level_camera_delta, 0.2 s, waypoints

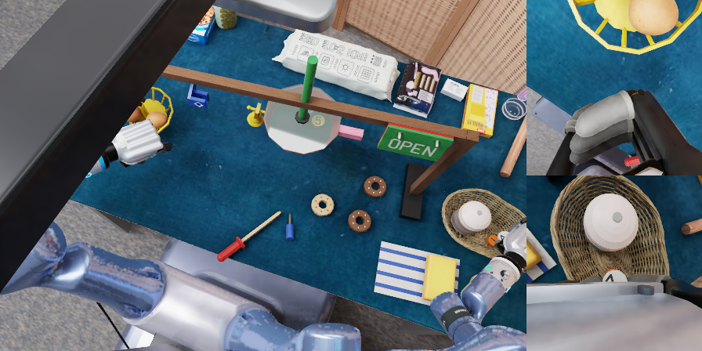R 570 984 208, -2 92 39, 74 -25 63, 27, tips -23 83 133, -28 128 133, -29 83 76, -47 87 73, -63 88 64. L -271 947 400, 10 99 -5, 90 -7 43, 42, tips 33 78 135, 38 139 133, 36 85 76, 53 87 71, 70 91 66. Camera 1083, 0 94 35, 100 0 0

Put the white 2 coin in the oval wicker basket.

R510517511500502501473t500500500i500500500 L500500500500500500506
